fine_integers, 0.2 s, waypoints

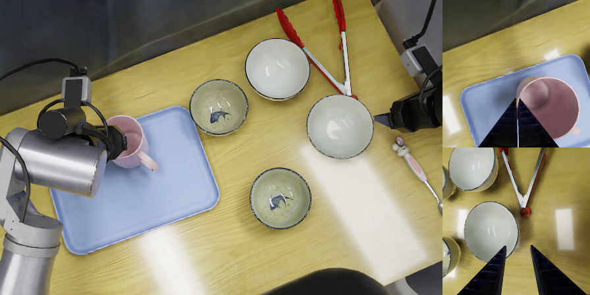R 332 -398 103, 40 28 -87, 9 -96 -26, 39. L 484 98 106, 39 -15 -91, -34 -94 1, 4. Camera 167 -5 1014, 23 -10 -97, -38 -93 0
33203,-39816,10337,-27950,-476,-6078,3850,48445,9847,10615,29419,-5119,6381,393

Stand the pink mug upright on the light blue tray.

33199,-39799,10351,-27947,-497,-6080,3898,47999,10842,10721,30031,-2832,6541,0
